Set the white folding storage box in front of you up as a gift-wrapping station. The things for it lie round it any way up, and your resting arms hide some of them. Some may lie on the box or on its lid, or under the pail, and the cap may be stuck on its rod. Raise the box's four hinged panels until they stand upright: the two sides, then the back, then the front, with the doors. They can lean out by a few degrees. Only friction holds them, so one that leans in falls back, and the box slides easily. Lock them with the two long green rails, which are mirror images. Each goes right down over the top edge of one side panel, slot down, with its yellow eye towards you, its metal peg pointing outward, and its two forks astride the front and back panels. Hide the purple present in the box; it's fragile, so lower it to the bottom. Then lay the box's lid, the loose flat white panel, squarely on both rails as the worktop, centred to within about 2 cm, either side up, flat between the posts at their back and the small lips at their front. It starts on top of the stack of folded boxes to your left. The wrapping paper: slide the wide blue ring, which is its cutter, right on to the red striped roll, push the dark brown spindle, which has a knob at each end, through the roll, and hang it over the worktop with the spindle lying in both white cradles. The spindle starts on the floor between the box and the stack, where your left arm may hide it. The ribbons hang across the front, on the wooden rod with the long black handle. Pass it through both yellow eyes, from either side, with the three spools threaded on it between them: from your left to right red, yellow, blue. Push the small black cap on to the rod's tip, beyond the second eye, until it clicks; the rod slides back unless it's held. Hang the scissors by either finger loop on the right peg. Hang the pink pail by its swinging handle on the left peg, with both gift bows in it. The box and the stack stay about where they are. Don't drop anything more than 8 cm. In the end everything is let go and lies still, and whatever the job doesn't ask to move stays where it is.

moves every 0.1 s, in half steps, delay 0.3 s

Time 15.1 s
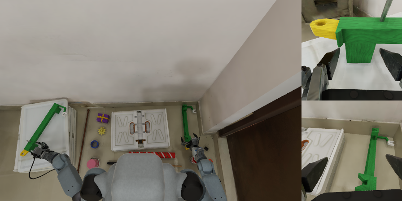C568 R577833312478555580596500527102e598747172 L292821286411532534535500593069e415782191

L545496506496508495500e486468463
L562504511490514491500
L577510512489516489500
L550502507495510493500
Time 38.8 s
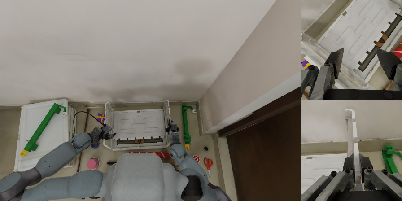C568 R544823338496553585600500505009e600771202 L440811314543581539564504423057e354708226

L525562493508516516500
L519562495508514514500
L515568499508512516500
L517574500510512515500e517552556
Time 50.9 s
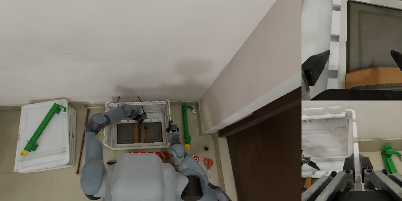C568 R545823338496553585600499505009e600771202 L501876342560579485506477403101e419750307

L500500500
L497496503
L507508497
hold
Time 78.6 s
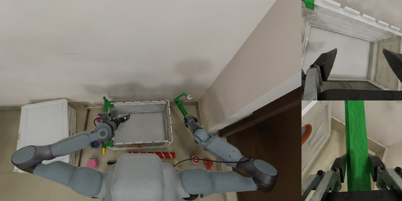C568 R575817343491575566582468547036e633712237 L462786335526580554589458519079e358716258

R455476494508478493490 L561456520498496484500
R471484496505486496490 L538472511498498490500
R471482496505486496490 L541470512498498488500e514522525
R464478496506482493490 L552466513496496484500e519528533
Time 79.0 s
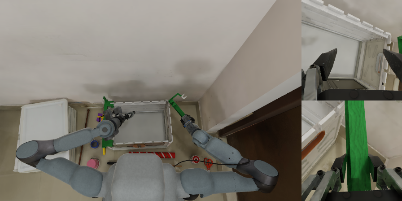C568 R568813343486572568574462556036e633712236 L471779338533578553583449523079e361717265

R456474495508478493490 L564458516497496480500
R470480499505486496490 L540474510498498488500
R470480499505486496490 L539472513498498488500
R463476499508480493490 L552466513496496484500e525534533
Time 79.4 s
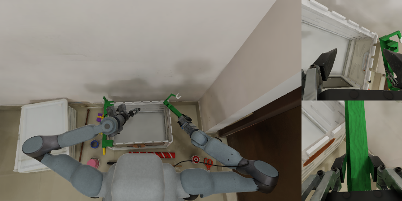C568 R561809342480570569564457563036e633712236 L481773340540576552577442526079e364721273

R454472498508478493490 L562456517497496482500e534544539
R470482499505486496490 L542474510497498486500
R470480499507486495490 L538474511498498488500
R463478499508482493490 L552468513496496484500
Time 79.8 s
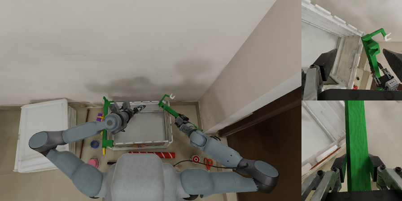C568 R554805341474568569554451569036e633712236 L491766343546572552570435529079e369724279

R452474497508478493490 L563458515497498482500e548556537
R468480499507486495490 L540470510498498488500e538562522
R475484501506486493490 L542474510495498487500
R471484502507482489490 L552466514496496482500
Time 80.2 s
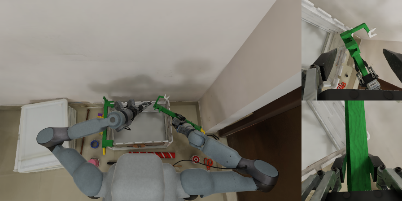C568 R547801341468566568543446573036e633712237 L500760345552569551563429532079e375729286

R463482503507480489490e499518509 L561460515495496481500e559554531
R473486502506486493490e500516504 L540474509498498488500e549558518
R475490501507486489490 L541474508497498486500
R469492503508478482490 L550466513496496482500
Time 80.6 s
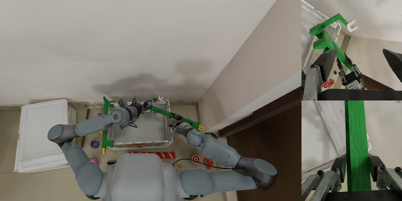C568 R541798341464566566530441575036e633713239 L510753348558564550554424535079e383738291

R470488505506482487490 L543472512497496486500e551538517
R476492509507484485490 L517490504e536536504
R473494512510478475490 L504500499
R466496511509474473490
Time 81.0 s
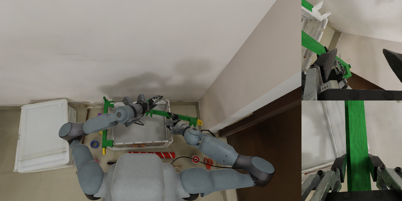C568 R535797341462566564515436575036e633717243 L519747350563559550545419538079e392746295

R470496511509476473490
R473498512509476473490 Le512516498
R471498515509476473490 Le514518497
R471498515509476473490
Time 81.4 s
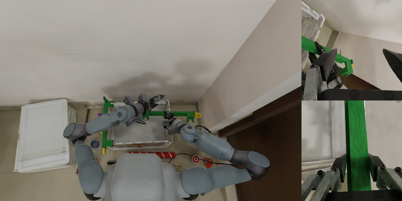C568 R529796342463569562490431572036e631720250 L521747350564559550544419539079e396750296

R471498513509476473490
R471498513509476473490
R469498514509474473490e476516550
R469498514509474473490e473518549
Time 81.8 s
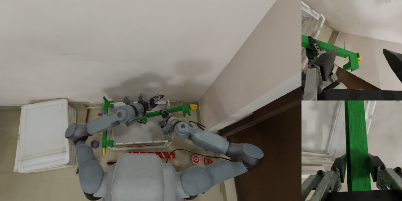C568 R524796344466572560467431565036e628722259 L520747350564559550544419539079e397752295

R469498514509476473490
R471498513509476473490
R471496513509476473490
R482498509507486485490
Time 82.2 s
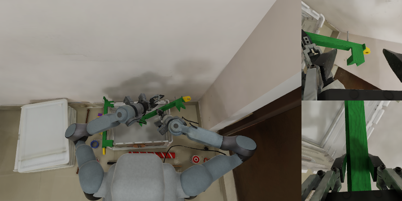C568 R517797347471576559439438550036e623724271 L521747350564559550544419539079e397752295

R484498508506488487490e483512522 Le508508499
R484500508506486483490e479512525 Le508508499
R478498508505486485490
R488498507503490492490
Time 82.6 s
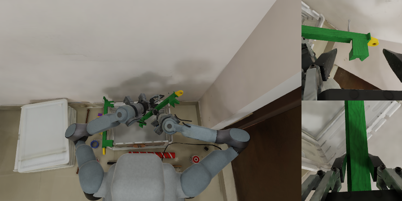C568 R512796348475577559424447537036e617723281 L521747350564559550544419539079e398752295

R492498507503492492490
R490498508504490488490
R484498508506488487490
R486498508506488487490e480504520
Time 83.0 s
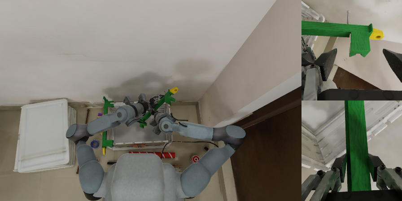C568 R509797349477578559416454529036e614725285 L521747350564558550544419539079e398753295

R491500504503494492490
R495498504
hold
hold
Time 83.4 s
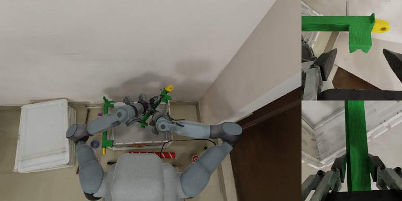C568 R507797350480578559410461521036e611724289 L521747350564558550544419539079e398753295

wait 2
L512510510
L522520519
L523524521
L514516514
L511512511
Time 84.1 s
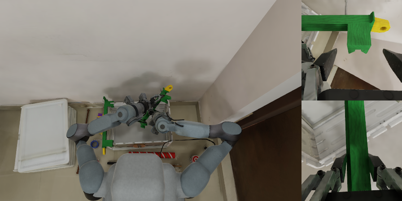C568 R507797350480578560410461521036e610725290 L522748351564558551544419538079e399754295

L512510510
L512512510
L511510511
L508510510
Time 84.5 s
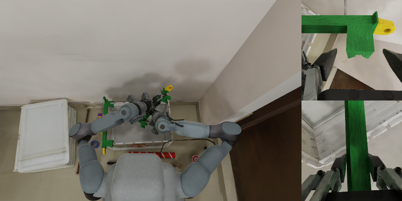C568 R507797351480578560410461521036e610725290 L525750354564558550544419538079e402755296

L508510510
L510510509
L507508508
L503504503501500502460
